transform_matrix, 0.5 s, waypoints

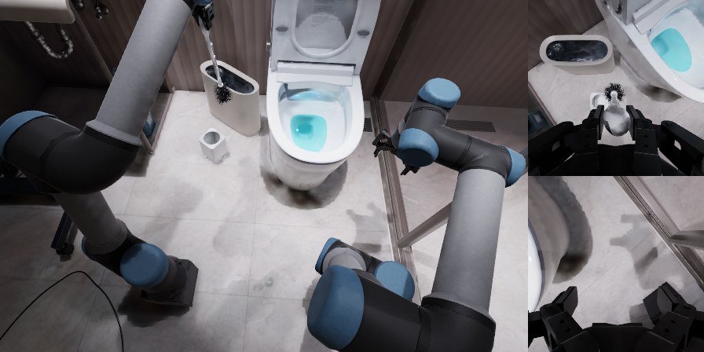R 333 -352 468, 1 -1 -100, -66 -75 0, 85. L 597 222 724, 24 -17 -96, -58 -82 0, 26. Camera -156 2 1195, 50 3 -87, 7 -100 0
right matrix: 0.754 -0.657 0.011 0.333 -0.657 -0.754 -0.013 -0.352 0.017 0.002 -1.000 0.468; gripper: 0.085
left matrix: 0.781 -0.579 0.235 0.597 -0.554 -0.815 -0.168 0.222 0.289 0.001 -0.957 0.724; gripper: 0.026

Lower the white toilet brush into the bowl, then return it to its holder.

right matrix: 0.754 -0.657 0.011 0.333 -0.657 -0.754 -0.013 -0.352 0.017 0.003 -1.000 0.468
left matrix: 0.806 -0.575 0.139 0.640 -0.566 -0.818 -0.102 0.292 0.172 0.004 -0.985 0.558; gripper: 0.000
